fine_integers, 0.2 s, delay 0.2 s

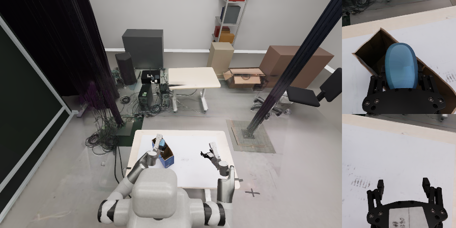R 463 -326 192, 79 23 -58, 29 -96 1, 70. L 504 46 209, 78 -16 -61, -20 -98 1, 51. Camera -107 -44 1249, 68 1 -73, 3 -100 1
46292,-32589,19195,-26551,-3944,-13803,6980,50418,4637,20908,27197,-2717,13413,5076

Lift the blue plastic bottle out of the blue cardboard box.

46292,-32589,19195,-26551,-3944,-13803,6980,51149,5054,27693,26503,-4373,13248,1033
